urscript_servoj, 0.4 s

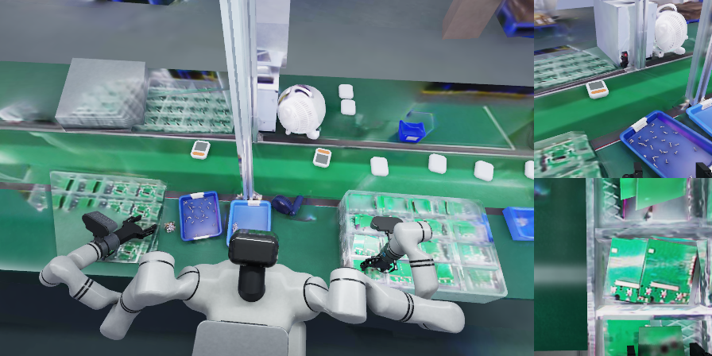R joints -4 68 -78 -109 -106 -105 188, 180 -412 124, 0 5 -100, 4 -100 -5, 62. L joints 14 -102 19 101 94 113 -120, 240 404 215, 74 -35 -58, -43 -90 0, 62. Camera -197 -40 1251, 54 3 -84, 8 -100 2
servoj([-0.0779, 1.1849, -1.3596, -1.9040, -1.8435, -1.8296, 3.2855]) # right
rq_move(0) # right
servoj([0.2515, -1.7785, 0.3310, 1.7576, 1.6332, 1.9641, -2.0954]) # left
rq_move(0) # left

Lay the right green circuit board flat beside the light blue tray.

servoj([-0.0787, 1.2021, -1.3793, -1.8934, -1.8674, -1.8123, 3.2758]) # right
